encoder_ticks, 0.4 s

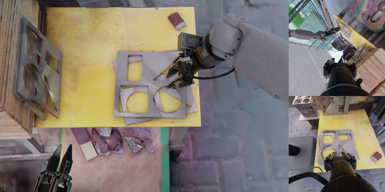R joints 18 59 -88 58 48 -8 -47, 567 -119 16, 1 43 -90, 100 -6 -2, 34. L joints 115 -62 -19 -129 124 21 -8, 328 135 234, 96 -28 0, 20 67 -71, 40. Camera 134 -30 1069, 35 -2 -94, -4 -100 0
2258,2719,1046,2713,2594,1954,1511,34,3361,1338,1837,578,3463,2291,1952,40

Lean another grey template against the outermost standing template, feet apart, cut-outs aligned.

2258,2719,1046,2713,2594,1954,1510,0,3361,1338,1837,578,3463,2291,1951,40
